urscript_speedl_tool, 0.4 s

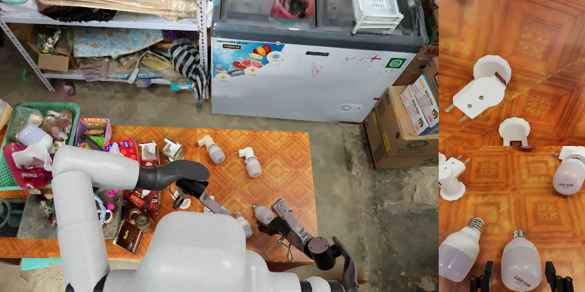R 170 1194 299, -49 65 58, 77 1 64, 65. L -129 1183 367, -21 97 12, -51 0 -86, 54. Camera 1240, 0 90 43, 100 0 0

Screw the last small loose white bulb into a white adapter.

speedl(in_tool([-0.004, 0.001, 0.021, 0.00, 0.00, 0.00]), a=5) # right
rq_move(15) # right
speedl(in_tool([0.001, 0.000, 0.020, 0.00, 0.00, 0.00]), a=5) # left
rq_move(62) # left
